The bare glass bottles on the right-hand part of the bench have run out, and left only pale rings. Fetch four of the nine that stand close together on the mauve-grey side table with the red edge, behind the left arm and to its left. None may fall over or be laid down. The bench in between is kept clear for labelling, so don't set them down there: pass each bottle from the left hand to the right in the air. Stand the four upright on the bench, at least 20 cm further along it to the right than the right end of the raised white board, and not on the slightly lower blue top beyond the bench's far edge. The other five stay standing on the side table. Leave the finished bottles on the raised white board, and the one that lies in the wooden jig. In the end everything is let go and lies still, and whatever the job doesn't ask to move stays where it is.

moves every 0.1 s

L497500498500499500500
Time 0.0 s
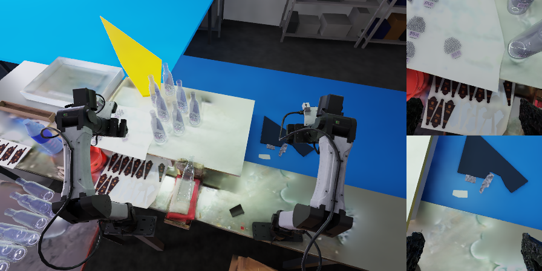C555 R591666364503588548600498498094 L413667370503588547600498497094

L494501497501497500500
L486502492501493500500
L480503488503490500500
L472500482506485501494
L468497479508483502494
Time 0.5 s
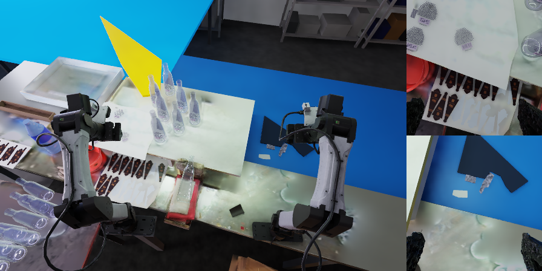C555 R591666364503588548600498498094 L406671365498589546600498508090

L466496478508481503493
L465497479508480503500
L466500478507479503494
L465500477507479503500
L465499476507478504495
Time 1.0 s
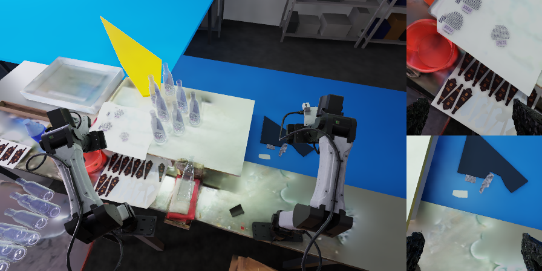C555 R591666364503588548600498498094 L393673356485586548595498532082

L465498476507478505500
L466499475507478506494
L466499474507478506500
L466499473507477506495
L466498472506477507500
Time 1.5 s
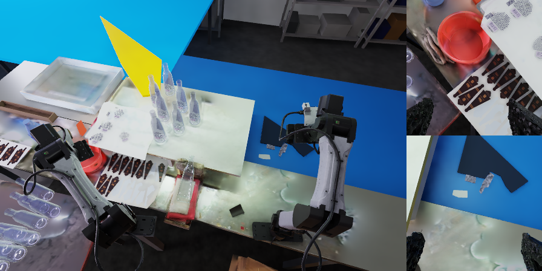C555 R591666364503588548600498498094 L380675345469584545581499558074

L467498472506477507495
L467497470506477507500
L468497469505477508494
L468497468505477508500
L470497468505478508494
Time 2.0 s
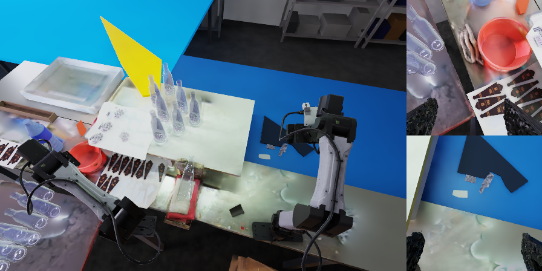C555 R591666364503588548600498498094 L367679332452580534558500582065

L469497467504477509500
L472496468504479509495
L475495471503481509500
L478493475503484509500
L482492480503487508500
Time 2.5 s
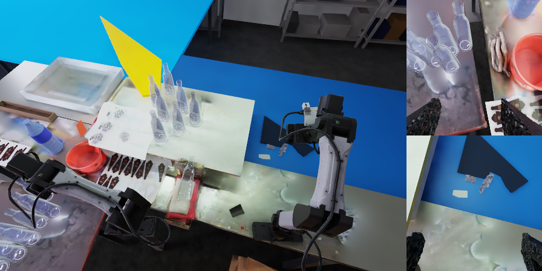C555 R591666364503588548600498498094 L358681320441578523536500593059

L484492483502489508500
L487492485502490507500
L489492487502492507500
L490492488501492506500
L491492490501494506500
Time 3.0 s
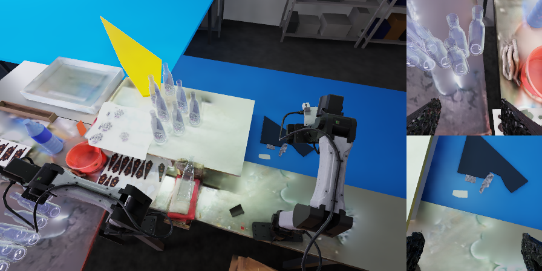C555 R591666364503588548600498498094 L355682316438576518528500596059

L492492491501494506493
L492493490501494506493
L492493490501494506500
L493492492501495505500
L495491494501496505500
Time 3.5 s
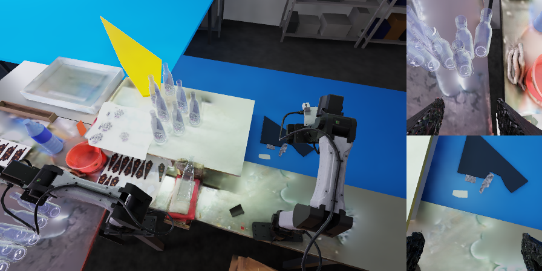C555 R591666364503588548600498498094 L353682313436575515523500597053

L496491496501497505500
L496491497501497505500
L496491497501497505500
L496492497501497505500
L497493497501498504500
L498495498500499503500
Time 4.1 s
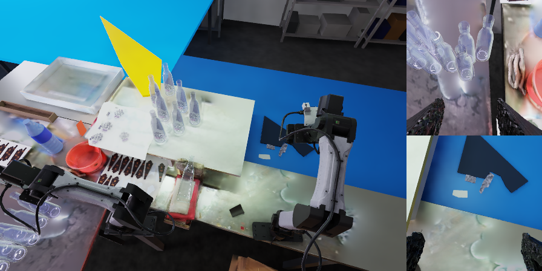C555 R591666364503588548600498498094 L352680313433573514521500598053

L499498499
L499499500
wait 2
L498502500
L495504500
L488508500500499500500
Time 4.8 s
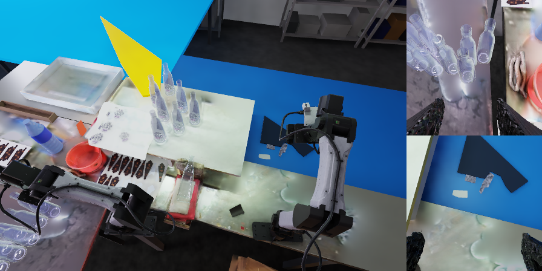C555 R591666364503588548600498498094 L351680312432572514520500598053

L482512499
L473518499500498499500
L466521498
L463522499500498500500
L461521499
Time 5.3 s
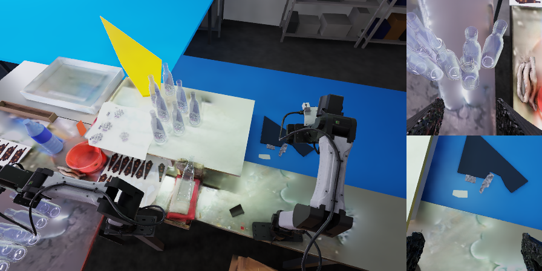C555 R591666364503588548600498498094 L341688312433573511517500599053

L461520499500498502500
L461521499
L464523499
L466524499500499502500
L476516499
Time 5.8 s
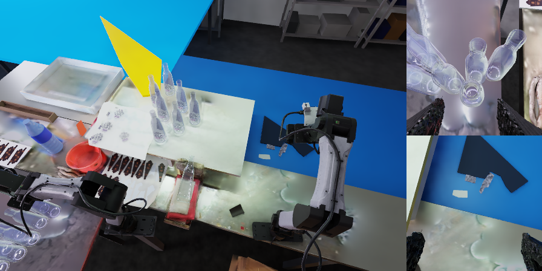C555 R591666364503588548600498498094 L329698312433573510514500599053

L482516501
L487517501
L490519500
L492521500
L493517500
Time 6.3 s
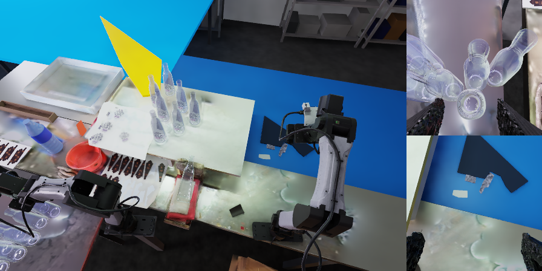C555 R591666364503588548600498498094 L326703312431572510514500599053

L493515500
L494513499
L495514499
L496514499
L497515500
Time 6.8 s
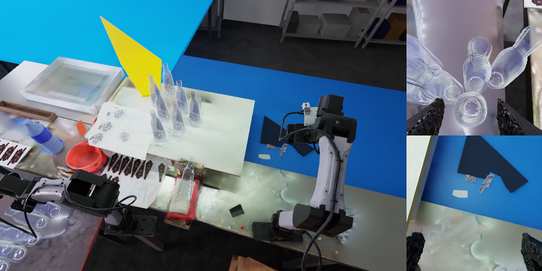C555 R591666364503588548600498498094 L324706312430571510514500599053

L497514500
L497513499
L498511499
L498509499
L499508499
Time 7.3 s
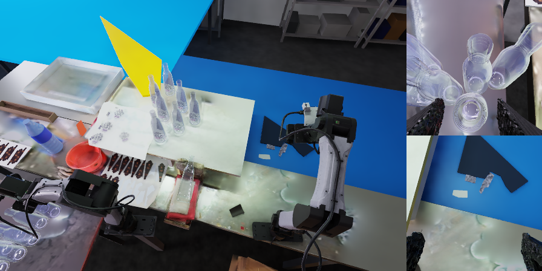C555 R591666364503588548600498498094 L324708312430571510514500599053

L499508499
L499508499
L499508499
L500507500
L500504500
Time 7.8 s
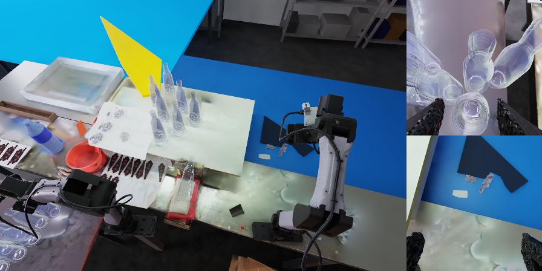C555 R591666364503588548600498498094 L324709312431572510514500599053

hold
hold
hold
hold
hold
L500500500500500500460
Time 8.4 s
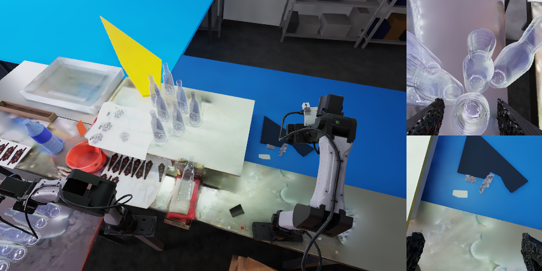C555 R591666364503588548600498498094 L324710312431572510514500599043

L500500500500500500460
L500500500500500499466
L500500500500500499473
L500500500500500499473
L500500500500500500473
R499500500 L500496500
R498500500 L500493500
R496501500501499500500 L500483500
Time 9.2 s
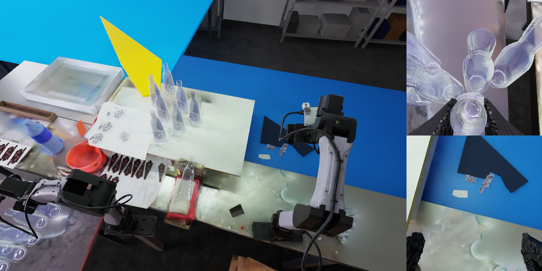C555 R591666364503588548600498498094 L324710312431572510515500599028

R494501501502498500500 L500473500
R491501501503497500500 L500459500
R489498501505496500500 L497446501
R486496502507495500500 L494434501501500505490
R484494501508494500500 L494430501502500506490
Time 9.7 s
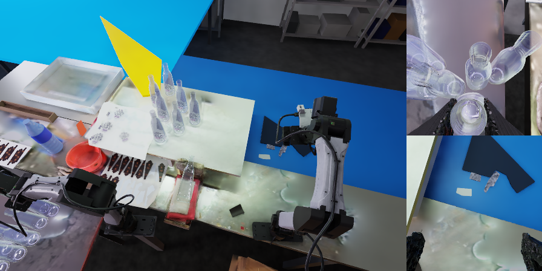C555 R587669364500588547600498503094 L324700312435576509515501599028

R481494502509493500500 L498432502502500506490
R479495503509493501500 L501435502501500505490
R478495503510492502500 L504438503501500504490
R478495504510492502500 L506438504501501504490
R477494503511492503500 L508440506502502503490
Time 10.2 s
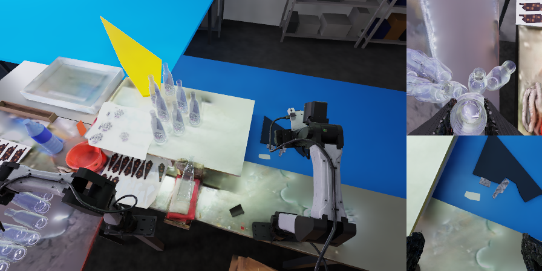C555 R581671364497586551599497511094 L323682312434574509514501599028

R475493504511492503500 L511443508502502503490
R474493503511492504500 L516445512502503503490
R474493503511492504500 L520447515502505503490
R474493503510492505500 L525450520502506503490
R474493503510492505500 L528452522502507503490
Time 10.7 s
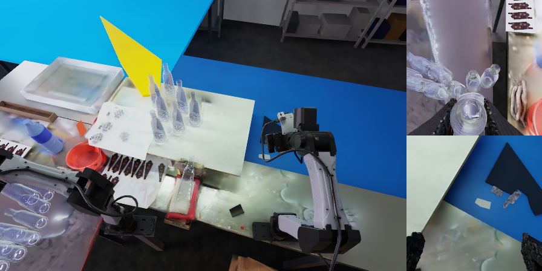C555 R571672364490582557597496523094 L328663315434574511518501598028

R474493503510492506500 L533458524502509502490
R474493502510492506500 L537462525502509503490
R474492501511492507500 L541469526502510503490
R474491501511492507500 L544471527503511504490
R473492500511492507500 L548469524503512506490
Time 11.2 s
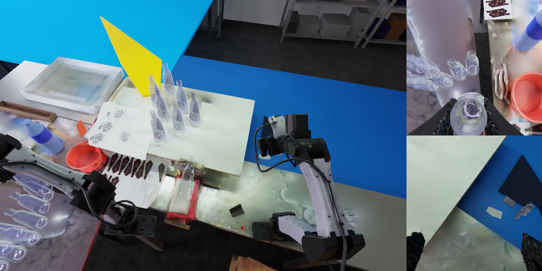C555 R563674363482578560594497533094 L340659325440578519532501595028

R473491501510492507500 L549467523504512508490
R473491501510492507500 L549470523505513508490
R474491501510492507500 L548476524505514507490
R474491499510492508500 L546483523504514505490
R474490499510491508500 L545487523504515504490
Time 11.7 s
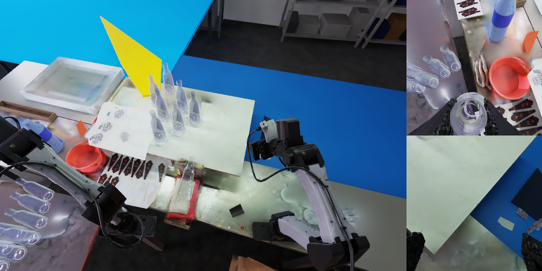C555 R554676362473573562590497543094 L356654335443575532550501587028

R473490498510491508500 L545488523504516503490
R473490498510491509500 L545488521504516504490
R473490497509492509500 L545487521505517504490
R473489498509492509500 L545487520505518504490
R473488498509492509500 L544487520505518503490
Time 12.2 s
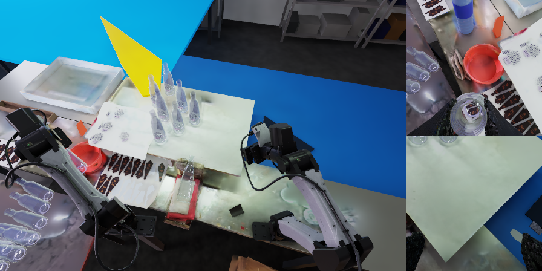C555 R546678361463568563586498552094 L373654344452575545569501572028

R473489497509492509500 L545488520505519503490
R474489496509492509500 L545488520505519502490
R474488495509491510500 L545489518505519502490
R474487495509491510500 L544488517506519502490
R474487495509491510500 L544487516506519502490
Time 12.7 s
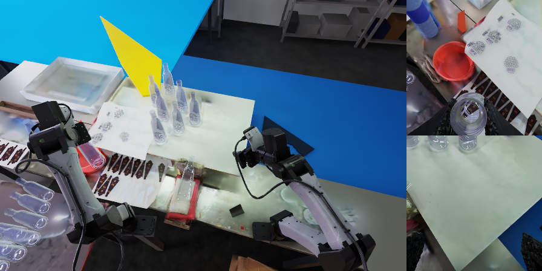C555 R538680359454563562580499560094 L390654354467576556587501549028

R473487494509491510500 L544487515506519502490
R473487494509491510500 L544488514506520501490
R474487494509492510500 L543487513507519501490
R474486493509492511500 L543487512507519501490
R474486493509492511500 L546487510507520500490
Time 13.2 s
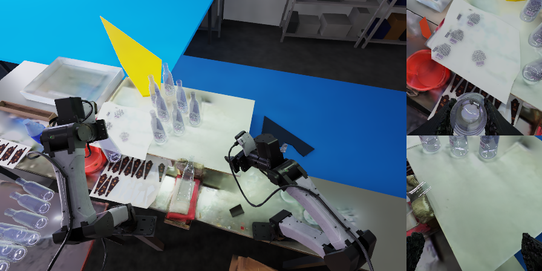C555 R529682356445558560573499568094 L407654361484576563597501522028

R475485493509492511500 L546487508507520500490
R475485493508492511500 L546487505507520499490
R475484492508492511500 L547487502507520499490
R475484491508492511500 L547487500507520499490
R475484491508492512500 L547487498506520498490
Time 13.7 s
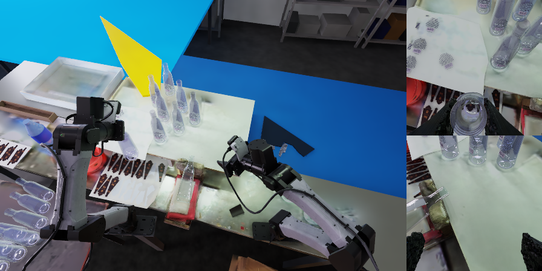C555 R521683353436552557566499575094 L426654362503576565600501494028

R476484491508492512500 L546487497506520498490
R476484491507492512500 L546487496506520497490
R476483490507492512500 L547487496506520497490
R476483489507492512500 L548487496506520497490
R476485489507492512500 L548486496506520497490
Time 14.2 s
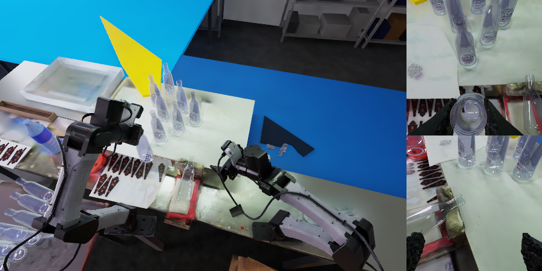C555 R513684349429545553559499580094 L444655360520577560594501467028

R476486489506492512500 L548484496507519496490
R476486489506492512500 L547482496508518495490
R475486489506492512500 L548479496509518494490
R476487489505492512500 L548477497509517493490
R476488489505493511500 L550475497509517492490
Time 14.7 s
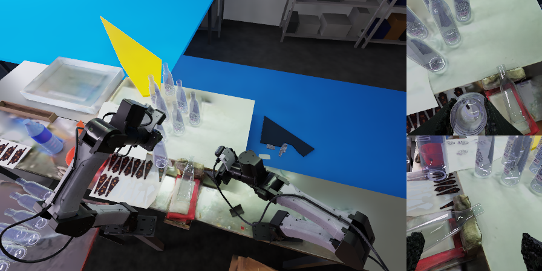C555 R506685345422539549553499585094 L459657356532580552584501446028

R479486490504494511500 L550473497510517491490
R480486491504494511500 L550471495510516491490
R485486494504495510500 L550471494510516490490
R487487494503496509500 L551471492509516490490
R489487495503496508500 L550472490508515490490
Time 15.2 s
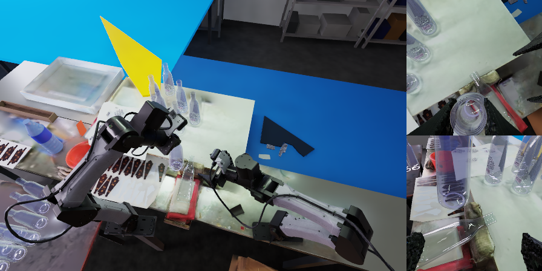C555 R501685343417533546548499588094 L477658353542580544571501429028

R490487495502497508500 L550471488508515490490
R492489496502497507500 L547471487508514489490
R494490496501498506500 L542471487507512489490
R495490497501498505500 L535471489507510489490
R495490498501498505500 L531471491506508489490
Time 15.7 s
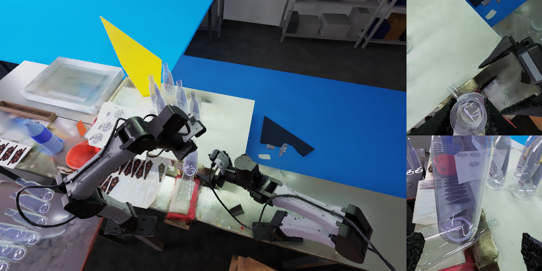C555 R499685342416530545547499588094 L493658346549580535557501418028

R495490498501498505500 L527471492506507489490
R495490498501498505500 L524472493506506489490
R496491498501498504500 L521472493506506489490
R497494497500498503500 L519472494506505489490
R498497498 L517471495506504488490
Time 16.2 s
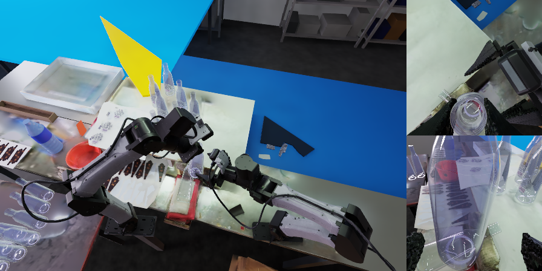C555 R498683342414527544546500589094 L498658344551580533553501415028

L518471495506504488490
L518471495505504488490
L519472495505505489490
L517472496505504489490
L513472496505503489490
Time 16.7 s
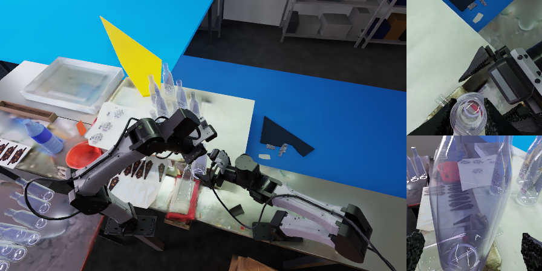C555 R498682341414526543545500589094 L501658343552580531550501413028

L511471496505503489490
L510471497505502489490
L510471497505502489490
L510473497505502489490
L509476498505502490490
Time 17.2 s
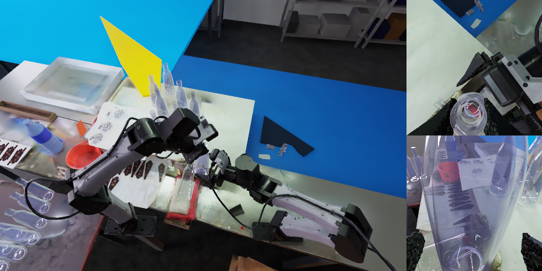C555 R498682341414526543545500589094 L502655342555577532549501413028

L505482499503501492490
L501486498502501494490
L499489498501501496490
L498492497
L497494498
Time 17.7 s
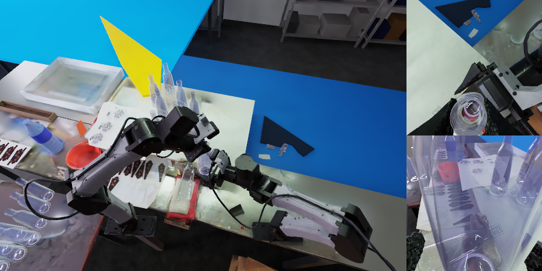C555 R498682341414526543545500589094 L504652342560573533548500412028

L497497499
hold
hold
L500502501
L500502501
L500502500
hold
L500502500
L500502501
L500502501
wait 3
R501501500500501500460
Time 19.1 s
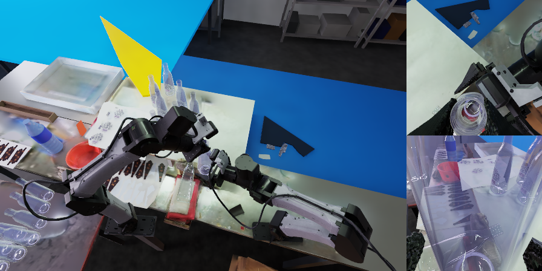C555 R498682341414526543545500589094 L504651342561572533548500412028

R500500500500501500460
R501501500500501500460
R500500499500500500460
R500500499500500500460
R500500499500500500460
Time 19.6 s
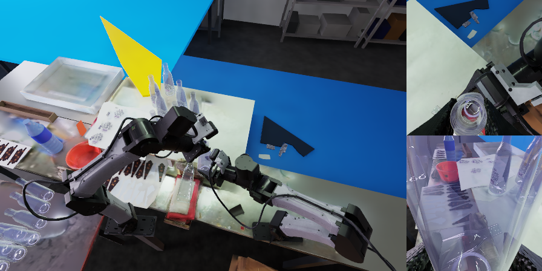C555 R498682342414526544546500589060 L504651342561572532547500412028

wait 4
L500501500500500500516
L500501500500500500516
L501501500500500500514
R499490503502500503490 L497505498
R497479505505500506490 L496507497498499503500
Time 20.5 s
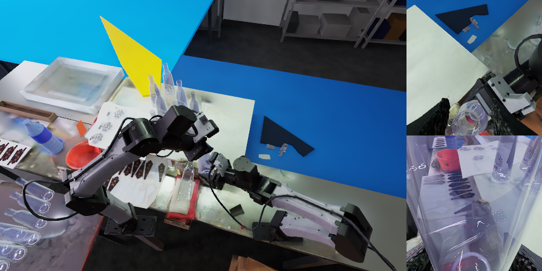C555 R499688340416533542545501589060 L505649342563570534547500412043

R497478505505500507490 L495507497498499504500
R499479505505501506490 L493507496498499504500
R503480506505502506490 L490506496498499503500
R513482509504504505490 L484506492498499503500
R522483513504507505490 L478505488498499503500
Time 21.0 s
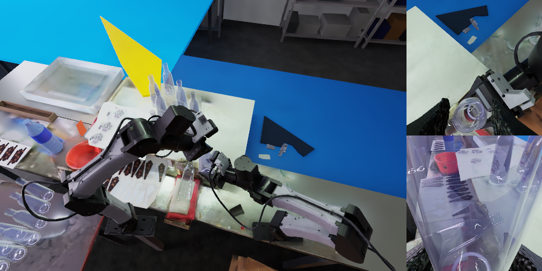C555 R500686342416530545547501588060 L504648342564569534547500412043

R533485515504510504490 L469507486498498504500
R539493514502511502490 L463511486497497505500
R543504514500512499490 L459516492496495506500
R544511514498513498490 L457518498496492507500
R543513513497513497490 L457520505496489507500
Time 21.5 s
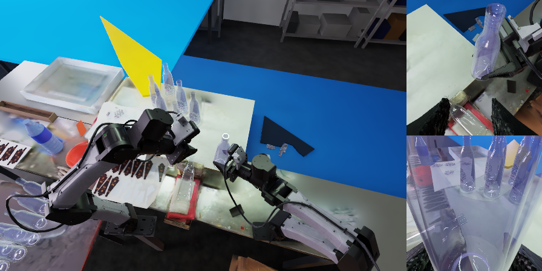C555 R516680349424523561562500578060 L491646339564567538551500414043

R543513511497513497490 L459521508495488507500
R542512511497514497490 L459522511495487507500
R542512510497514497490 L459522511495486506500
R542513511497515497490 L459522510495486506500
R543514511497516497490 L459521508495486505500
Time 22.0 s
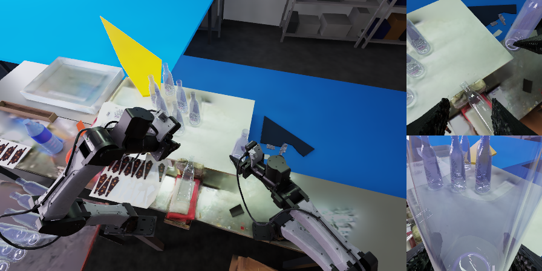C555 R533680355439523576578500563060 L476647345555568549566500425043

R543514511497516498490 L459520509495485505505
R543514511497516498490 L460521508494485505505
R544513511497517498490 L461521508494484505500
R542513510497517498490 L461522507494484505500
R541513509497516498490 L461522507494483504500
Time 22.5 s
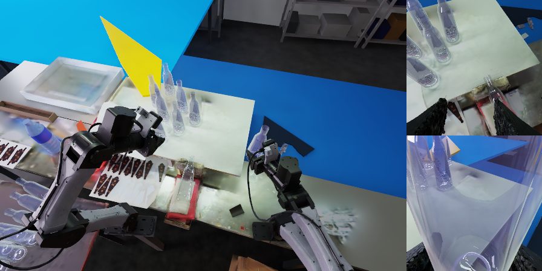C555 R551682361460524588591500541060 L461649351544567560581500441047

R542513509497517499490 L460522507493482504500
R544513509497518499490 L460521507493482504500
R543512508498518499490 L460522507493482503500
R543512507498518499490 L460523506493481503500
R543511507498518499490 L461522505493482502500
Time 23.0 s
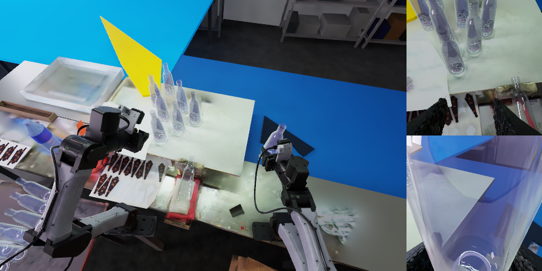C555 R569685364482526595598501518060 L445652356527568568593500463047

R545510506499518499490 L462520505494482502505
R546509506500519499490 L462520506494481501505
R546511504500519499490 L463520505495482501500
R545509502501519499490 L463518506495482501500
R546509498502519499490 L462517507496482500500
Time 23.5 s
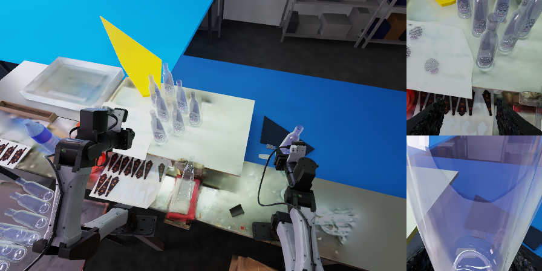C555 R584688365503528596600501497060 L431655358511571570599500485051

R547508494502520499490 L462516508497482500500
R546508490503520499490 L462517508498482500500
R545506488503520499490 L464516507498483500500
R544505485504520498490 L464516504499483500500
R544503483504520498490 L463516502499483500500
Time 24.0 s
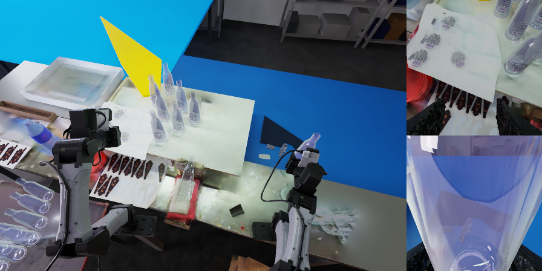C555 R603695360529530591595500469060 L414660360492572569599500511051

R543503481504520498490 L463518497499482500500
R543502480504520498490 L463518494499482500500
R542503479504520498490 L464518490500482500500
R542503478503520498490 L464518488500482500500
R541503477503520497490 L465518486500482500500
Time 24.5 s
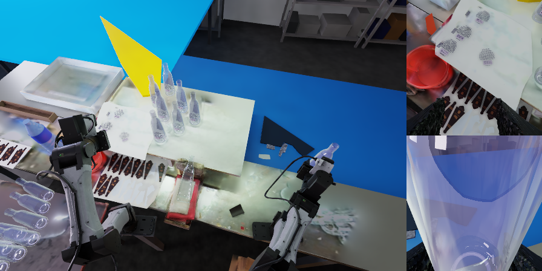C555 R617698353549530582586500449060 L402664357478572566595500532051

R541503477503520497490 L466518485499482499500
R541505476503520498490 L467518484499482499500
R541505475502520498490 L467519483499482499500
R541505474502520498490 L468519482499482499500
R540503474503519497490 L468518481499482499500
